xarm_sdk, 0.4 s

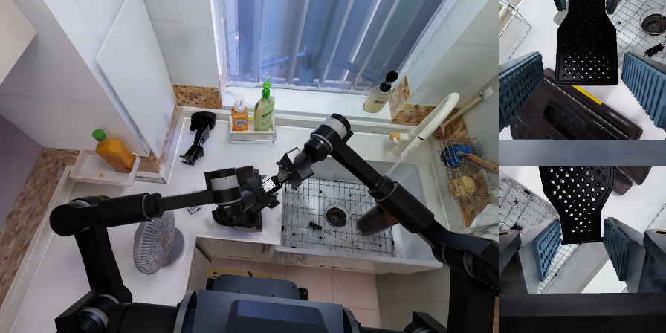R 483 -48 227, 25 8 -97, 77 59 25, 38. L 439 7 226, 53 -30 -79, -73 -64 -25, 65. Camera 73 53 1082, 45 3 -89, 9 -100 1
right.set_servo_cartesian([482.6, -48.2, 227.2, 165.6, 4.5, 126.1])
right.set_gripper_position(379)
left.set_servo_cartesian([438.7, 6.6, 225.7, -162.8, -33.7, -58.4])
left.set_gripper_position(653)

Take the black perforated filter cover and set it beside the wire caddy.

right.set_servo_cartesian([482.6, -48.3, 227.2, 165.6, 4.5, 126.0])
right.set_gripper_position(266)
left.set_servo_cartesian([438.6, 6.6, 225.6, -163.0, -34.1, -58.3])
left.set_gripper_position(475)
